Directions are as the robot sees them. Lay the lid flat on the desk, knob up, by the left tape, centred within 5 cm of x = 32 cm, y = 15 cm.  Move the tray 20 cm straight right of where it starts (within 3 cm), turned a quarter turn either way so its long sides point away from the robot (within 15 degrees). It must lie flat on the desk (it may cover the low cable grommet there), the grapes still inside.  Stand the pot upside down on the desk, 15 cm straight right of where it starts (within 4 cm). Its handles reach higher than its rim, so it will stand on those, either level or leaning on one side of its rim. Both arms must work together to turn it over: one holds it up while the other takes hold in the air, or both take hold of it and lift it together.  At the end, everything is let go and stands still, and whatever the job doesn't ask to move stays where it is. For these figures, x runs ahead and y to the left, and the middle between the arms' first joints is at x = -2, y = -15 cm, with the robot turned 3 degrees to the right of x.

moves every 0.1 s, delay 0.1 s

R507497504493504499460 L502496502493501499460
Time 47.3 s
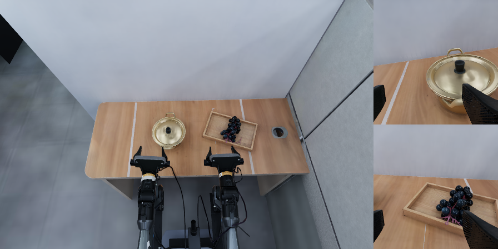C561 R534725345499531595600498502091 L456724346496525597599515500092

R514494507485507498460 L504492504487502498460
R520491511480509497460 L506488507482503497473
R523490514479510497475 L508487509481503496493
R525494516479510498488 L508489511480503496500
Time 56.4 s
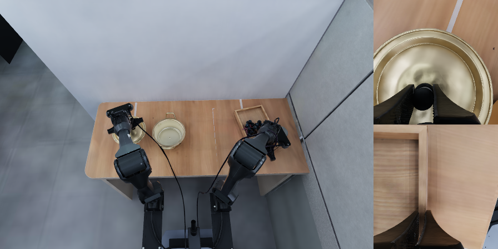C561 R589750352516599501521497402007 L422737377486594532592501540023

R507494506502515498493 L488525502501496500490
R507496507502516497493 L490523502501497500490
R508497508501516497493 L492520502
R508497508501515497493 L493520502501498500490
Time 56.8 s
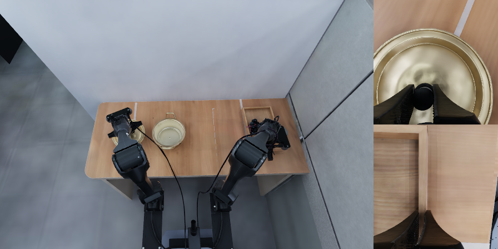C561 R590751352517599498503497400007 L419746377485594531590500544023

R508501507502512497493 L495516501
R507503507502508497493 L496512501
R506505507502506497493 L496509501
R506505508502504497493 L497508501
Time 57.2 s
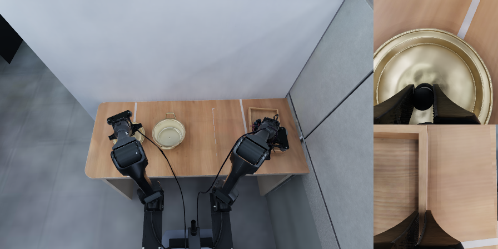C561 R590753353516598494491496401007 L418751377484594531590500544023

R506505507502503497493 L497507501
R506506506502503498493 L497507500
R505507504501504498493 L497507500
R504505503501503498493 L497506500
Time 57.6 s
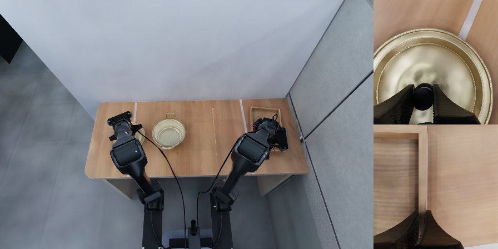C561 R591755354517598495487498401007 L418754377484594531589500545023

R503503501 L498504500
R502502500 L498502500
R502501499 L498501501
R502501499 L498501501
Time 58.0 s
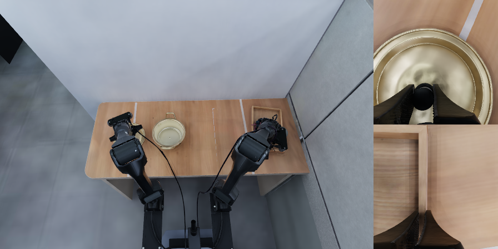C561 R592755355518598496485499401007 L418755377484594531589500545023

R502501499 L498500501
L498500501
hold
hold
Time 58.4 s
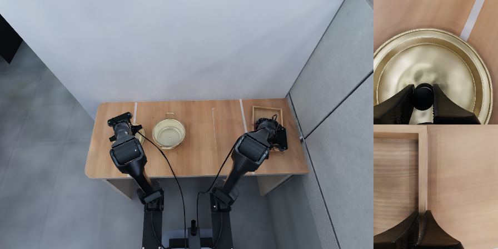C561 R592756355519598496485499401007 L417755377484594531589500545023

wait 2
R500501499499500501525 L500500500500499500521
R500500499499500500525 L500500500500499500521
R500500500499500500517 L500500500500499500517
L500499501
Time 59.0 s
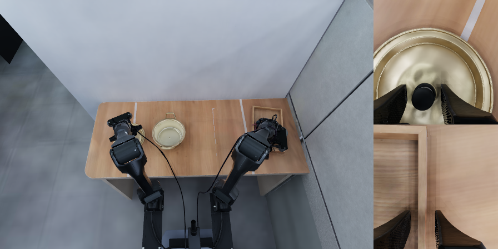C561 R593756355519598496485499401030 L417755377484594531589500545042

hold
R499499501
hold
R497484502502500499500 L507479496501503501500
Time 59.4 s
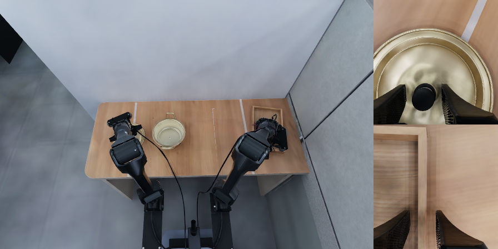C561 R593756355520598495485498401031 L417755377484594531589500546043

R495469502504500498500 L515459493502506501500
R494457503508501498500 L531452490505512501500
R492453504511501498500 L544455490507517500500
R490460506512502500500 L550471490507520500500
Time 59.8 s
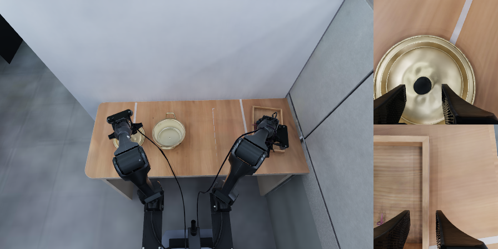C561 R591747355521598500484503401031 L421743376484591537592500540043

R488467507513502502500 L552485488505521499500
R490477506511502503500 L541494489503516499500
R489482506511502504500 L538497490503516499500
R491485506510502504500 L536498491503515499500
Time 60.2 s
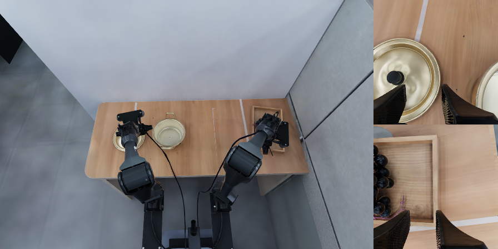C561 R587737358519598511482514403031 L435736374492588546598499520043

R491486505510502504500 L535498492503515499500
R494490503507502503500 L525499494503511499500
R494492502506501503500 L521499495503509499500
R495494502505501503500 L519499495503508500500
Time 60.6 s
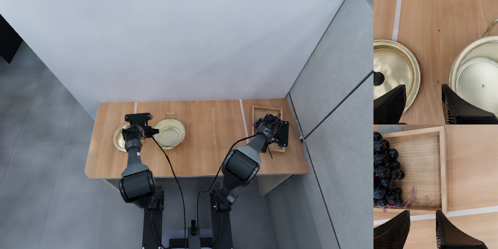C561 R585734360516597519479522405031 L444736372499587549600498506043

R495493501505501503500 L519499496503508500500
R495494501505501502500 L517499496502507500500
R496494500504501502500 L515499497502506500500
R496495500504501502500 L514499496502505499500
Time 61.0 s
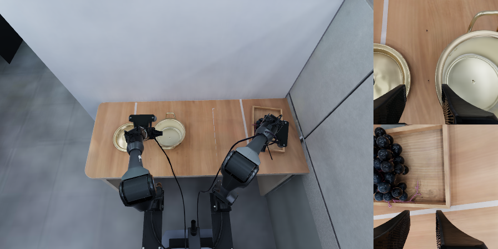C561 R583732361513596523478526406031 L449735371503586551600498498043

R497496500504501502500 L513500496502505499500
R497496500504501502500 L513500496502505499500
R497496500503501501500 L511500497502504500500
R498497499 L508500497501503500500
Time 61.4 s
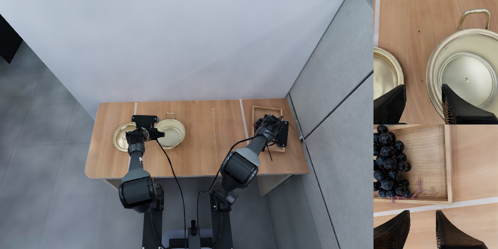C561 R582732361511596526477528407031 L452735370505585552600498493043

R499498498 L505500498
R499499498 L504500498
R499499499 L504500498
R500498499 L504500498
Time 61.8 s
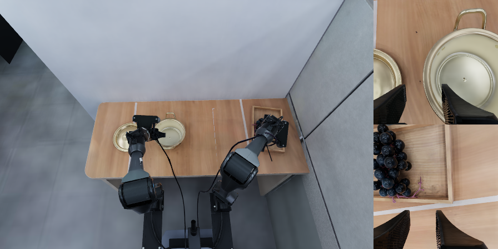C561 R582731361511596526477528407031 L452735370506585553600498492043

L503500497
L502500498
hold
hold
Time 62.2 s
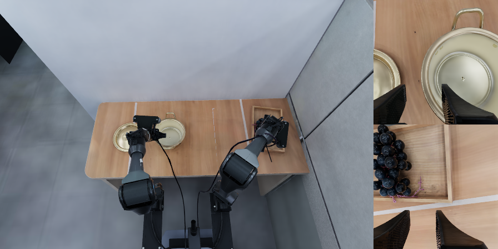C561 R582731361511596527476529407031 L453735370506585553600498491043

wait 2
L500509505
L501517511500500499500
L500522515
L500523514
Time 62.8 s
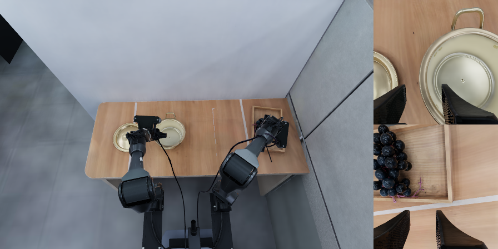C561 R582731361511596527476529407031 L454737372507584553600497491043

L499520512
L499513508
L499511507
L499511506
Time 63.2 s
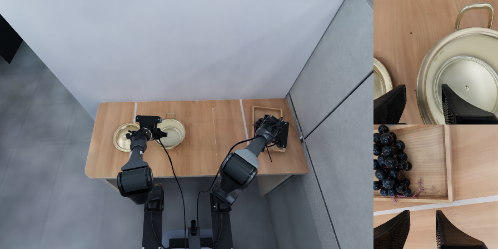C561 R582731361512596527476529407031 L454742375507584554600497491043

L499511506
L499511506
L500511506
L500512506
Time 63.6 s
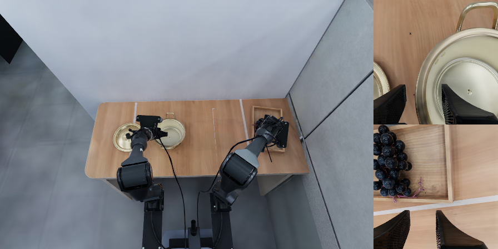C561 R582731361512596527476529407031 L454745377507584554600497491043

L499510504499500501500
L499507502
L499505501
L499505500
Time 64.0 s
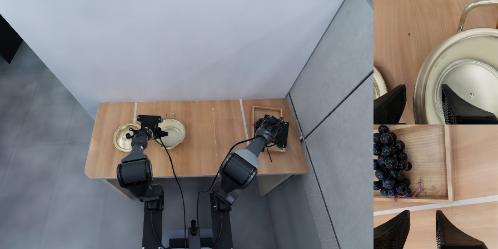C561 R582731361512596527476529407031 L454747378507584554600498491043

L499505500
L499505500
L499503500
L499502500
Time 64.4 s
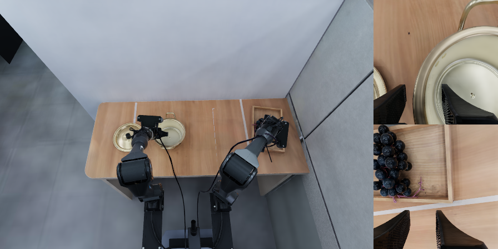C561 R582731361512596527476529407031 L454747378507584553600498491043

hold
hold
hold
hold
R500500500500500500540 L500500500500500500460
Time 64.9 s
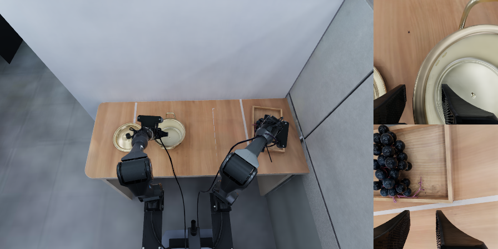C561 R582731361512596527476529407031 L454748378507585553600498491043

R500500500500500500540 L500500500500500500460
R500500500500500500540 L500500500500500500472
R500500500500500500525 L500499500500500500485
R500500500500500500511 L500500500500501500486
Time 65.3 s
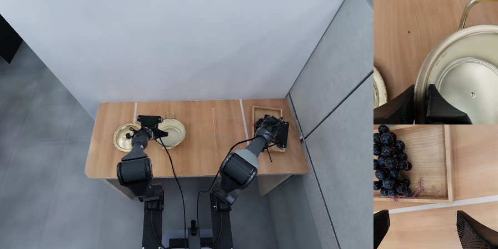C561 R582731361512596527476529407083 L454748378507584553600498491015

L500500500500501500486
hold
hold
hold
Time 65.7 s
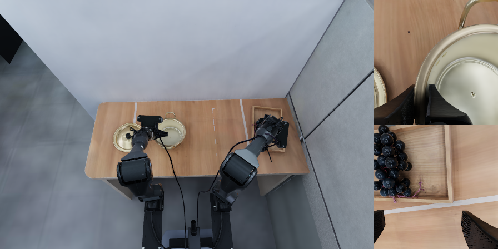C561 R582731361512596527476529407089 L454748378507584553600497491015

R489496503504500503500 L500486497504496497490
R478491505508499506500 L499471494508492494490
R470489507511498508500 L501463492509488489490
R467488508511497508500 L503462493509486484487
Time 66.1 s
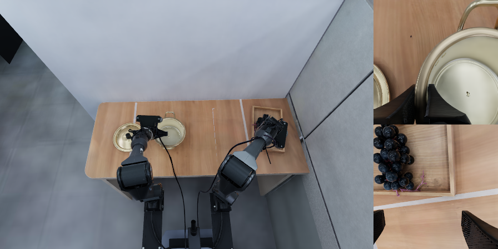C561 R578729362508594532475533409089 L454743377507582557600496494013

R467488508511497508500 L509474497504486480488
R467488509511496508500 L514484500500487478488
R465487509512496509500 L518493504496488477489
R464487509512495509500 L518494507495489477490
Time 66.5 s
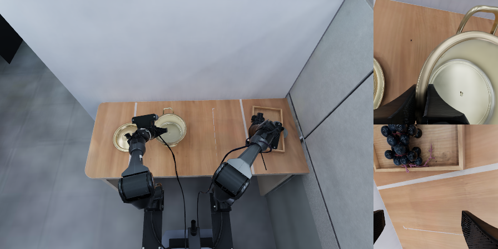C561 R569725364500589545474543414089 L456737376514579560597478506012

R464487509511495509500 L519497509494489476490
R465487509511495509500 L521499509493490476490
R465488509511495509500 L522499509492490476490
R464488508511494509500 L522498509492490476490
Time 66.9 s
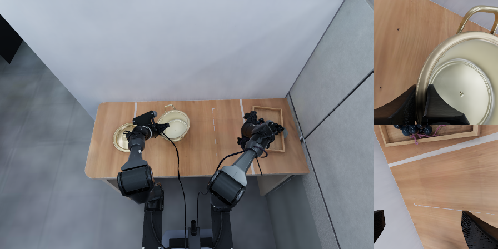C561 R558720367490582557472552419089 L462738377526579555589458519012

R464487508510494509500 L524497509492491476490
R464486509510494509500 L525496508491491477490
R465487509510494510500 L526496508491492476490
R465487508510493510500 L527495508490492476490
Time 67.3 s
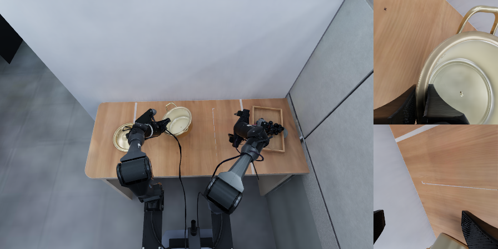C561 R547716370479573565471559425089 L468740379538578551575442533012

R465487508509493510500 L529494508490493476490
R464486508509493510500 L530493507490494477490
R464486507509492511500 L531492507490494477490
R465486507508492511500 L532492507490495476490
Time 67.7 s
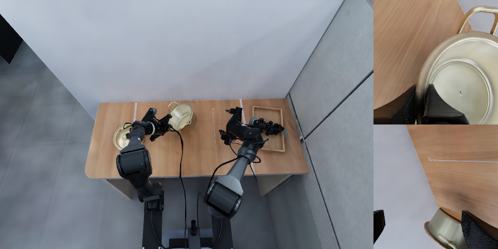C561 R537711372467563571469564429089 L475741381551573545557432546012

R465486507508492511500 L532490507489495476490
R463486506507492512500 L533489507489496476490
R463486506507491512500 L533487507489496476490
R464485506507491512500 L533486507489496476490
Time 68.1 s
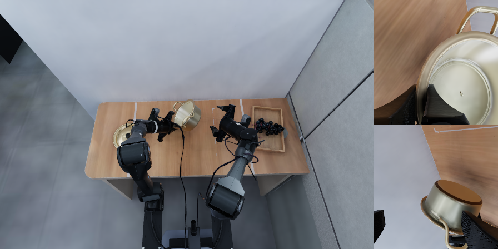C561 R526707375455551573467567433089 L484741383564566539538428558012

R466486506506492511500 L532485507489497477490
R470490506504493510500 L529485506490497480490
R475494505502494509500 L525485505492498483490
R484498504500496506500 L518486504496499487490
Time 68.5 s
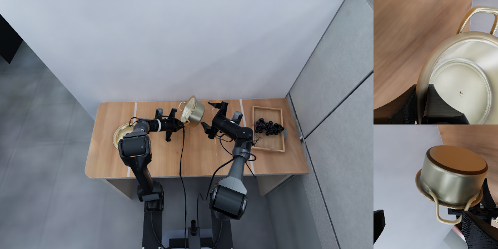C561 R517702377445540573465568436089 L492741385574557535521431569012

R487499503500496505500 L515486504497500489490
R487499503500496505500 L514486503497500490490
R487498503500496505500 L515486503497500490490
R487498502500496505500 L515486502497500490490
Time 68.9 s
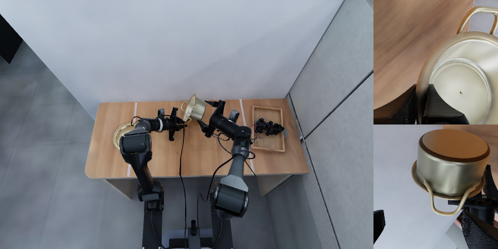C561 R513701378442536573463568436089 L495740385578553534514433572012

R487499502500496505500 L514486502497500490490
R487498502500496504500 L514486503497500490490
R487499501500496504500 L513486503498501490490
R489500501499497504500 L511487502499501492490
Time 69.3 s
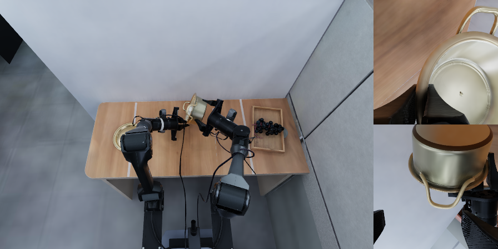C561 R510699379439533572462567436089 L497740386580550533510435575012

R493501501499498503500 L509487501500501493490
R495502501 L508487501500501495490
R496503500 L507487501500501495490
R496503500 L507488500500501495490
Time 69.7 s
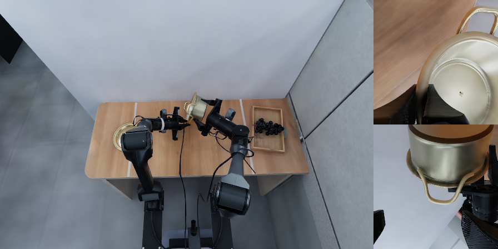C561 R509699379438532571462567436089 L498739386582548532508436576012

R496503500 L506488500501501495490
R497502500 L505490500501501496490
R498501500 L503493500
R498501500 L502496501
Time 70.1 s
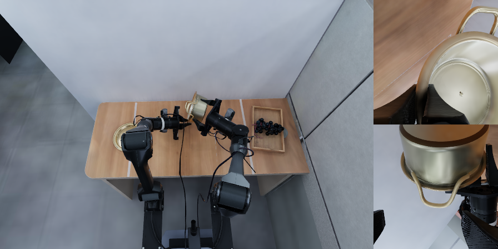C561 R509699379437532571461566436089 L500737386583545532506436576012

L501498500
hold
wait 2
R494506504498496501500
R490512509496493503500
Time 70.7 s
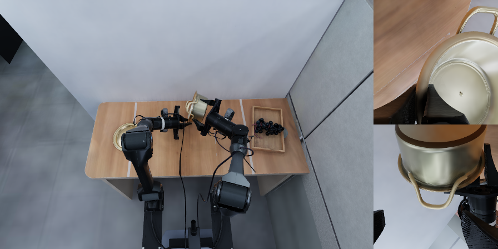C561 R508700379436532570461565435089 L500737386584544532505435576012

R491509508497494502500
R491505509498494502500
R490503509499495502500
R490503509499495502500
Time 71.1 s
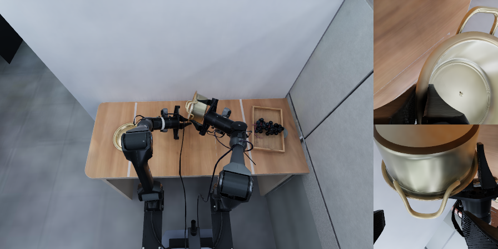C561 R505704382431534564464560429089 L500737386584544532505435576012

R493501507500496501500
R494499506500497501500
R494498506501497501500
R493499506501497501500
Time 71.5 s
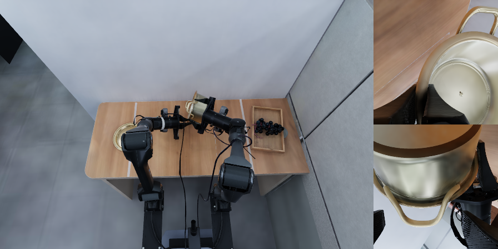C561 R502706384427534560466558426089 L500737386584544532505435576012

R493499506500497500500
R493499506500496500500
R495498505
R497498503
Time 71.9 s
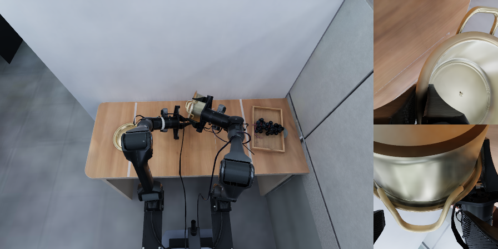C561 R500707386425534557468558425089 L500737386584544532505435576012

R499498501
R500497500
R500497500
R500498500
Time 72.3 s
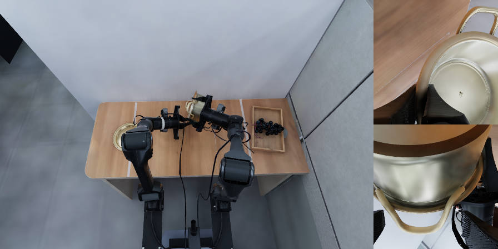C561 R500707386425534556469557424089 L500737386584544532505435576012

hold
hold
hold
R500499500500500500460
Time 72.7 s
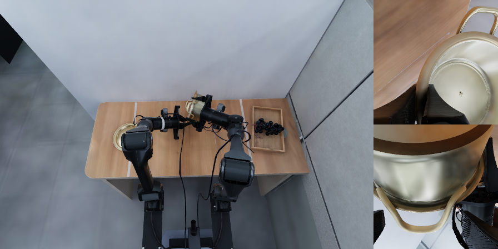C561 R500707386424534556469558424089 L500737386584544532506435576012

R500499500500500500460
R500499500500500500460
R500500499500500500460
R500500499500500500460
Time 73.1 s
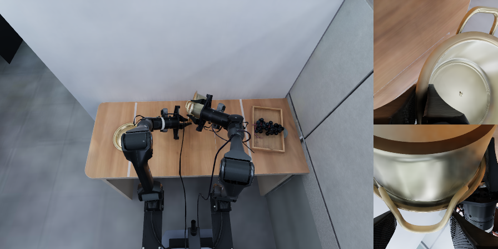C561 R500706386425534556469558425062 L500737386584544532506435576012

R500501499500500500460
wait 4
L500500501500500500533
L500500500500500500533
L499500500500500500524
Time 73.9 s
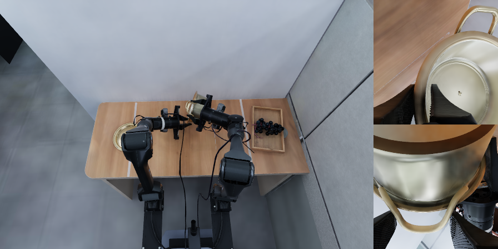C561 R500707386425534556469557424062 L500736386584544532505435576029

R500497501 L499501501500500501505
R500497502
R500497502
R500497501
R500497502 L486495496500495501500
R500497501 L474489491501490501500
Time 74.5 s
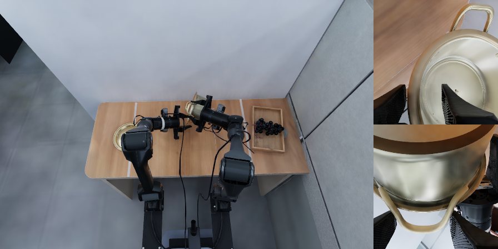C561 R500707386425534556469557424062 L500736386584544532505435575043

R500498501 L470488489501489501500
R498503497502498495490 L466489487502487501500
R495507492504496489490 L464488486503486501500
R495508491505495487490 L468490486502487502500
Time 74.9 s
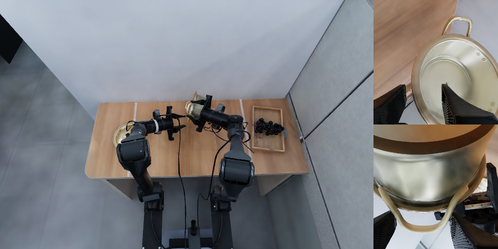C561 R499707385424535555472559424062 L490730384579543544496432573043

R496511490506494484490 L468488487504487502500
R496514489506494482490 L466487486504485502500
R498512491505495485490 L473492488503488502500
R499514490506495484490 L472491487504487503500
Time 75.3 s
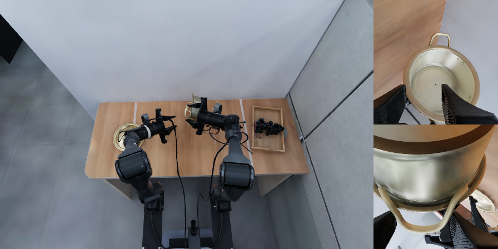C561 R497710382426544552488567427062 L479724380570541559486427567043

R499517487507494482490 L468489486505485503500
R500515490505495485490 L476493489503489503500
R501517490505494484490 L488499494501494501500
R502519488506493482490 L497503496
